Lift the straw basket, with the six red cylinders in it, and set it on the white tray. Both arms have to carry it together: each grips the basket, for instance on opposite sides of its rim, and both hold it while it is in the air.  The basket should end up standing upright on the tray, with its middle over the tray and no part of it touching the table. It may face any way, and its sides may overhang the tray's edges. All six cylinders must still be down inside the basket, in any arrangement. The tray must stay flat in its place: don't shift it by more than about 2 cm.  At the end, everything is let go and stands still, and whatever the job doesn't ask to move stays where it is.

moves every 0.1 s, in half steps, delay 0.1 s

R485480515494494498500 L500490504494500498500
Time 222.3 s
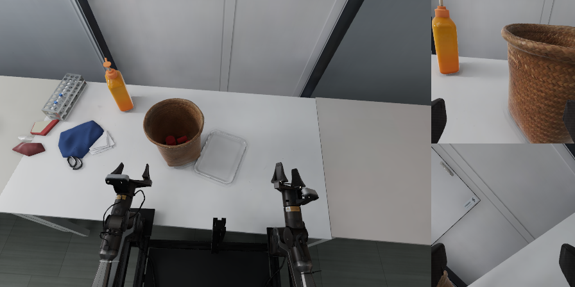C560 R571700340499487599574567510100 L427716348506512599600495494100

R472458530488488495500 L501482508488498495500
R459440543481484493500 L501472512483498493500
R454432550481482491500 L501466514483498491500
R452436552481482489500 L503466516483498491500
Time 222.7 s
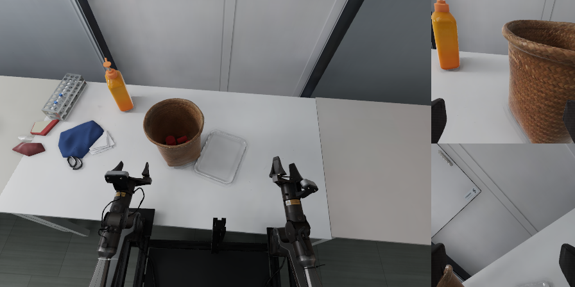C560 R567694345493495600573567509100 L427713349506519598600494495100

R467458537487488491500 L501476512487498493500
R465464539487488489495 L501476514487498493495
R459462545485486487495 L501476518485496491495
R450454556483484485500 L504472522483496491500
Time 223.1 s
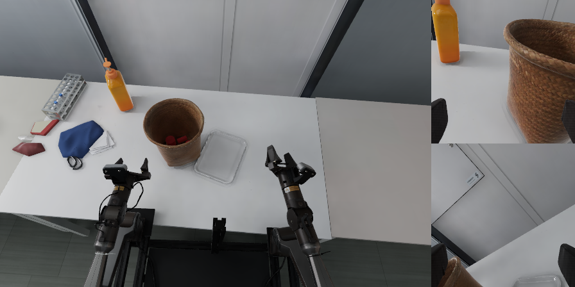C560 R560686352484506599575566508096 L427709351505527596599490498095

R463462541489488489500 L503476516487498493500
R461468543489488489494 L503478518487498493493
R454470550487486487494 L504478522485496491493
R444464558483484485500 L506476526481496489500
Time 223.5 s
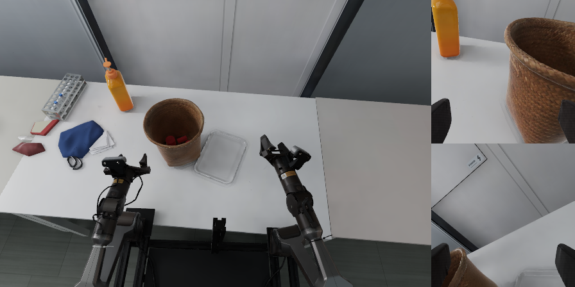C560 R554682359478514597577563509092 L428707353504534594599488500091

R461472541489488489500 L505480518487498491500
R459480543489490489492 L506482520487496493493
R452484550487488489492 L506482524485496493493
R441480563483484487500 L506478532483496491500
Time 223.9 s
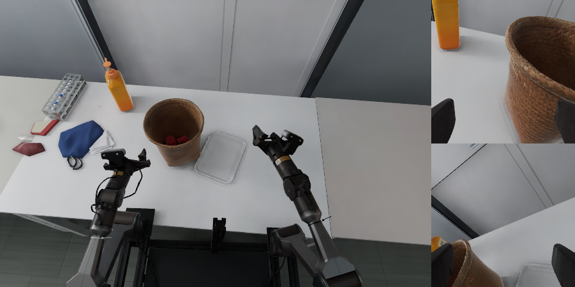C560 R547678366472523593580560509085 L428704356504541591599484503084

R457482543489488491500 L504482524488498495500
R455488544489488489493 L504484524488498495492
R446492548487488489493 L506486528486498495492
R436490559485486487500 L507484534483496493500
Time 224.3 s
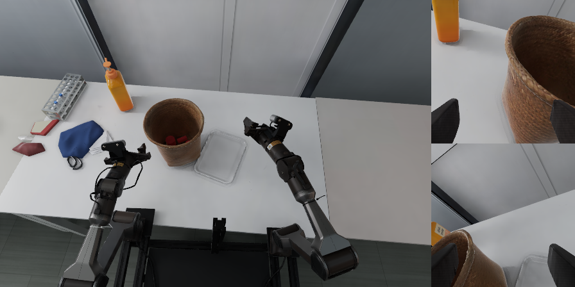C560 R539678375467534588582556509078 L429702360504548588598482506077

R455494542489490491500 L506486524488498495500
R455500540489490489493 L506488526487496493494
R445506544489488487493 L506490530485496493494
R434508553487484485500 L507490536483496491500
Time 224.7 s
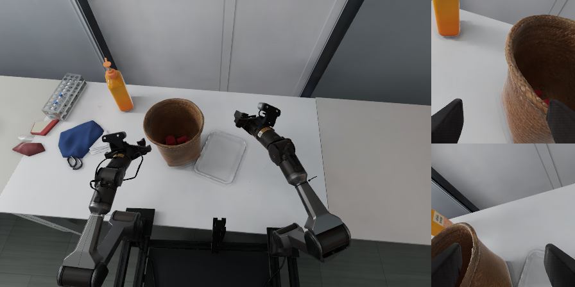C560 R529678383463544582585552510070 L429700365503556583598480510069

R453506540491488489500 L506490526488498495500
R453510536491488489500 L508492527487498493500
R443514537489488489500 L508494531485496493500
R431520543487486487500 L509494537483494493500
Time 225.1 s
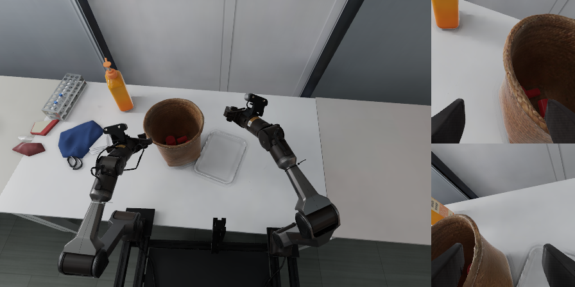C560 R521681389461551577587548512069 L430699369503561579597479512069

R450516532491490489500 L506494528488496495500
R452522530491490487500 L506496528488496495500
R446524532491488487500 L506502532486496495500
R437530537489488485500 L509498537483496493500
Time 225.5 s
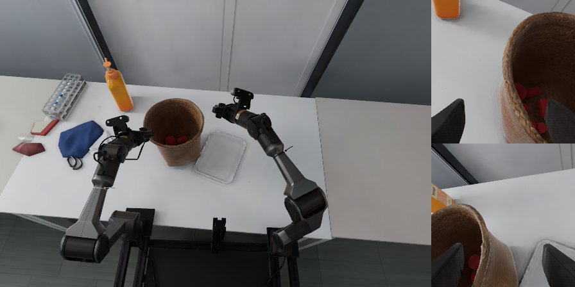C560 R512685395459559569588544514069 L430700374503568573596478517069

R454524526493490489500 L508498527490498495500
R454530522493490487500 L508500527488496495500
R453532520493490487500 L508502527488496495500
R452534522493490487500 L508502531487496493500
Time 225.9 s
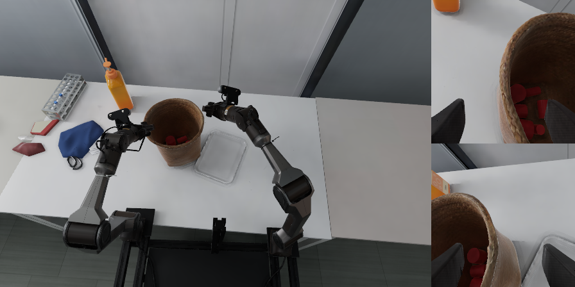C560 R503691399459566563590540516069 L431700379502573568595478520069

R455532518493490487500 L508502527488496495500
R473518512497494490500 L507500517492498497500
R479512510499494492500 L507500515494498496500
R483510507500496494500 L505502514496498496500
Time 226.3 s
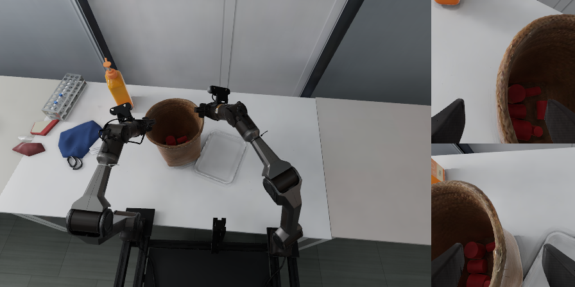C560 R496697401460572557591536519069 L431701383502577564595478524069

R481510508500496494500 L505500516496498496500
R483510507500496494500 L507500513496498496500
R485508507502496494500 L507500511496498496500
R487506507502496496500 L507500510496498496500
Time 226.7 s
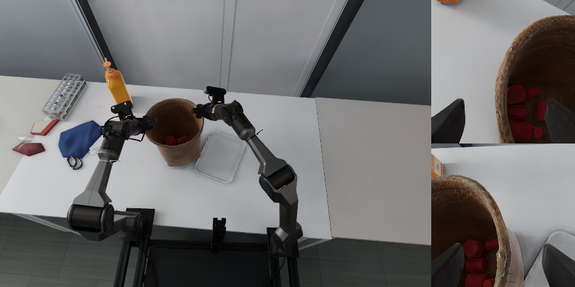C560 R494700402461574555592534519069 L431702385502579562594478525069

R489506507502496496500 L507498510496498496500
R489506507502496494500 L507498511
R490504505 L507498510
R492498505 L506498506
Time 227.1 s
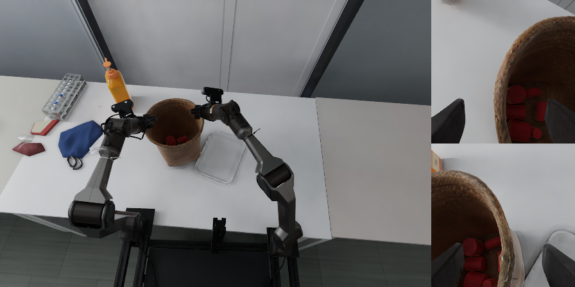C560 R491703402462575553592533520069 L431702386502580560594478526069

R496494504 L506496504
R498492504 L506496504
R500492504 L506496504
R500492504 L506496504
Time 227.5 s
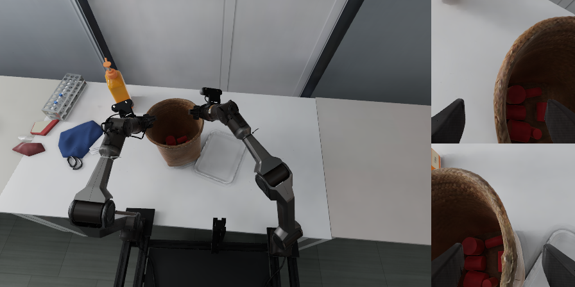C560 R491703402462576553592532521069 L431702386502580560594478526069

R500494504 L506498504
R500496502 L506498502
hold
hold
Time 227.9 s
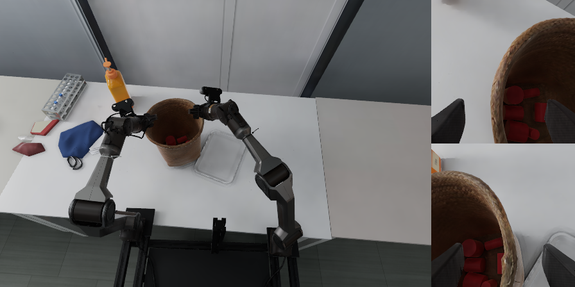C560 R491702403462575554592531522069 L432702386503580560594477526069

hold
hold
R491516513 L497518516498500500500
R482534527 L496536532
R478550530 L497550536
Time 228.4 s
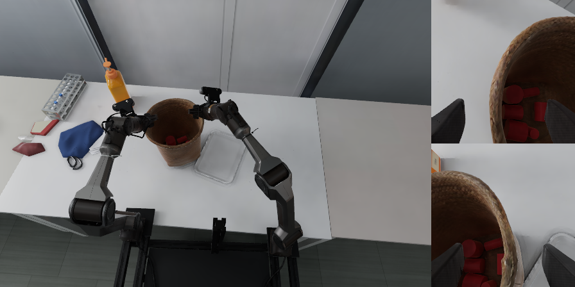C560 R490704404462576554593531522069 L433704388503581558594477527069

R480552528 L497550534
R484544521 L496546524
R487538517 L496540520
R493528511 L495528514
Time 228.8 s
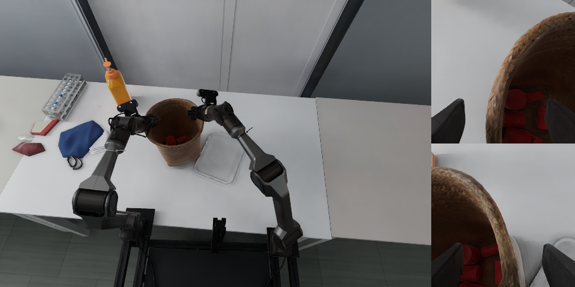C560 R487712408462575554593531522069 L433712392503581558593477527069

R496526506498500502481 L495524510502500500481
R498524504498500502481 L494522506502500500481
R498524502500500502490 L494522504502500502490
R496524502 L492522505
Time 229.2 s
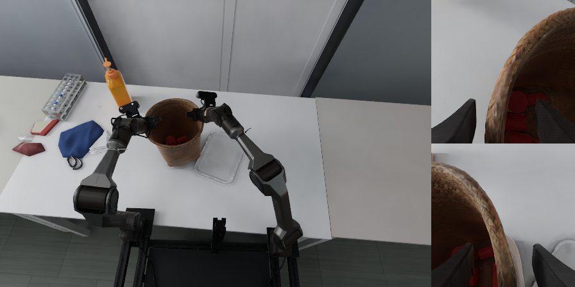C560 R487715408462576554593531522051 L433715393504581558593476527051

R496524502 L492522505
R496520502 L492522505
R496516500 L492518505
R496514498 L492512503
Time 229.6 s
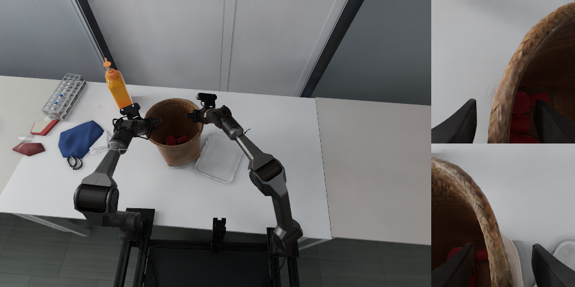C560 R487717409462575554593531522051 L433717393504581558593476527050

R498516496 L492508503
R500516496 L492506503
R500516498 L492504503
R500516498 L492504501
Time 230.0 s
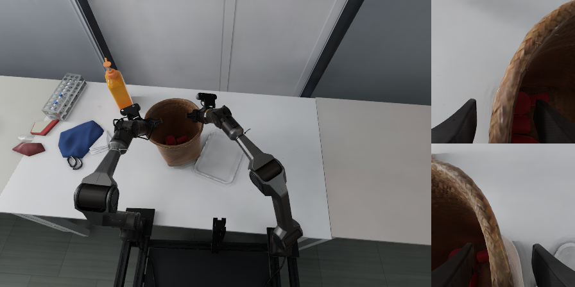C560 R487717409462574555592531523051 L433718393504581558593476527050

R500516496 L492504501
R500516496 L494504500
R502516496 L496500502
R502514498
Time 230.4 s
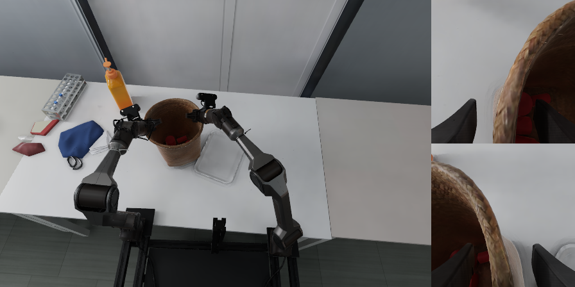C560 R487717409461573555592532523051 L433719393503581559593476527050

R502514498
R502514498
R502512498
R502512498
R502512498
R502510498
R502510498
R502510498
R500510498
R502508498
R502508498
R502508500
R500508498
R500508498
R502508498
R502508500
R502508500
R502508500
R500506498
R500508498498500498460 L500500500500500500460
R500508498498500498460 L500500500500500500460
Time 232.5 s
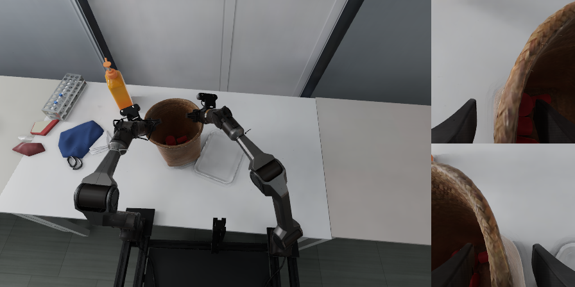C560 R487717409461574555592533522044 L432719393503581559593477527043

R500506500498500498464 L500500500500500500464
R502506500500500498482 L498502498500500500481
R502508502500500496485 L496504498498498498482
R502508502500500496485 L496504498498498498482
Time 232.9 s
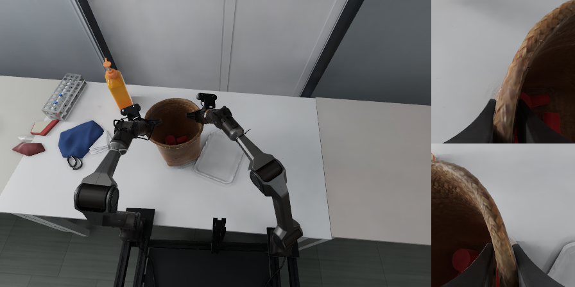C560 R486716409460573555592534522016 L433718394504580559594477526019

R504508502500500496485 L496504498
R504490502 L496486498
R504474502 L496470498
R508450501 L500444498498500500490
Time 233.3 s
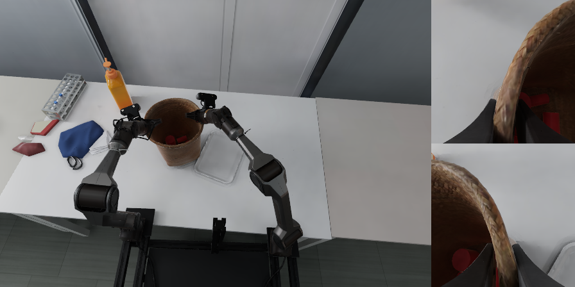C560 R486716409460574554592534521016 L433718394504581559594477526018

R516426499502502498490 L506422500500502500490
R541418487504512498490 L533418509504510498490
R567414481508522499490 L554418520510518497490
R577422482510524499490 L560428525512520495490
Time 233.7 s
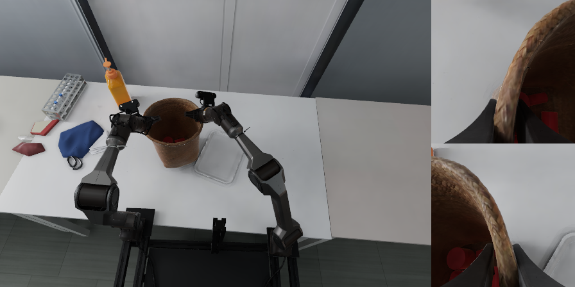C560 R488713406463578551593533517016 L434712393505584553595481523018

R586430477512528499490 L574440528514524495490
R592438475514530501490 L581450530513526493490
R592444473514532501490 L583454530513526493490
R594446473514532501490 L587456531513526493490
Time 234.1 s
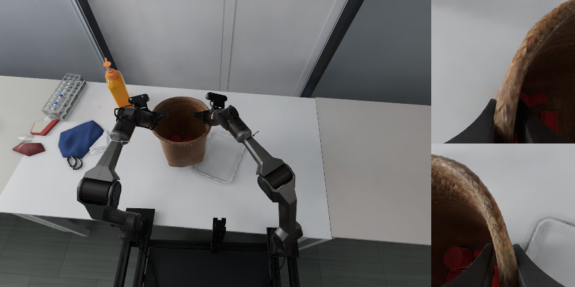C560 R498710401471578555595531505016 L443709395512585552597480510018

R594448471514532501490 L591456531513528493490
R592450471512532501490 L589458529511526491490
R590448469514532501490 L592460527511526491490
R592450467514532501490 L598462526511528491490
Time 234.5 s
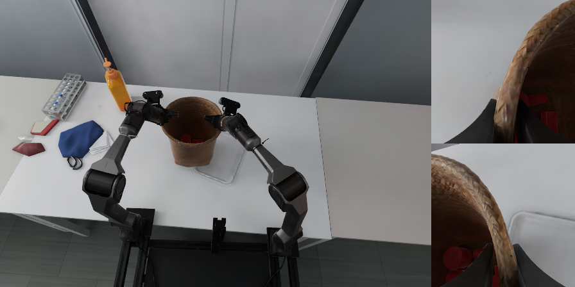C560 R511709395481578559594531489016 L456708399521584549598480493018

R588452469514532499490 L594462525509526491490
R588452469514532499490 L596464525509526491490
R586454467512532499490 L598464522509526491490
R582456466512528499490 L594468517507524491490
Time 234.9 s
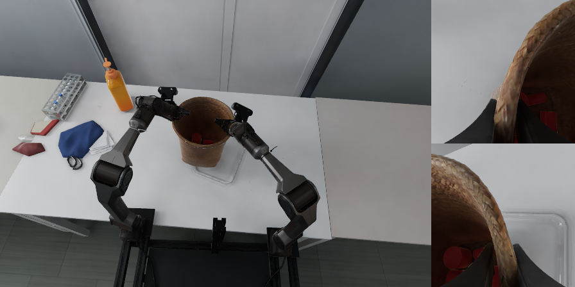C560 R523709389492578563591531473016 L469708403530584546595479476018

R574462470510526499490 L583474514507520491490
R562464475512520497490 L571476513505516492490
R553466480512518497490 L561476509505512492490
R545464484512514499490 L553476508507510491490
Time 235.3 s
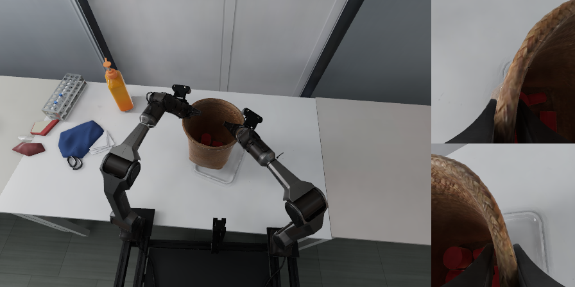C560 R532710384501577563587530461016 L480709405537584541591478464018

R537462489510510497490 L539474505507506491490
R531464492510508497490 L533476506505504492490
R530464494512506499490 L531476506507502491490
R530468494512506499490 L530478504508502493490
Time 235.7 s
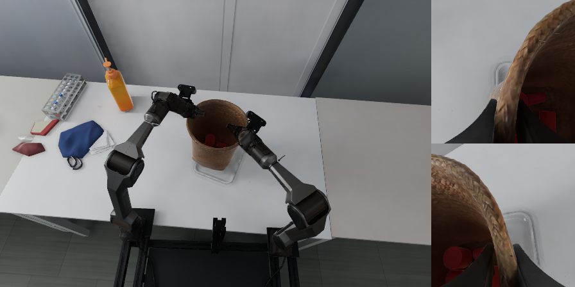C560 R535711382505578563585530457016 L485711405539584538589477459018

R528468496512506499490 L529478506508502493490
R526466498512506499490 L527476508508502493490
R526466498512506497490 L527476508509502491490
R524462500512504497490 L523472506509500491490
